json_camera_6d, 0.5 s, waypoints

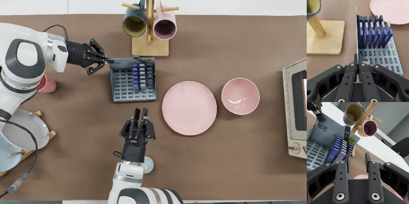R -40 34 676, 16 -94 29, 80 -5 -59, 32. L -161 -153 749, 77 7 63, 1 99 -12, 3. Camera 854, 0 -12 -99
{"right": {"position": [-0.040, 0.034, 0.676], "rotation": [-0.573, -0.331, -0.750, 0.803, -0.046, -0.594], "gripper": 0.032}, "left": {"position": [-0.161, -0.153, 0.749], "rotation": [0.638, -0.101, -0.763, 0.013, 0.993, -0.120], "gripper": 0.003}}

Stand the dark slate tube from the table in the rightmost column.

{"right": {"position": [-0.037, 0.036, 0.675], "rotation": [-0.574, -0.331, -0.749, 0.804, -0.058, -0.591], "gripper": 0.031}, "left": {"position": [-0.164, -0.155, 0.751], "rotation": [0.643, -0.106, -0.758, 0.014, 0.992, -0.127], "gripper": 0.000}}
